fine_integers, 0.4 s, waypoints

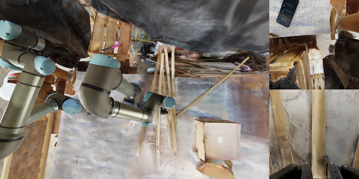R 70 -482 17, 0 0 -100, 2 100 0, 26. L 374 261 314, 21 -2 -98, 9 100 0, 87. Camera 36 -287 984, 15 4 -99, 6 -100 -3
7010,-48212,1679,340,31396,-46,2583,37396,26100,31354,1289,29302,-148,8701

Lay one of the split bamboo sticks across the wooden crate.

6997,-48013,2879,286,31411,20,45,37309,26108,31326,1278,29302,-162,8760
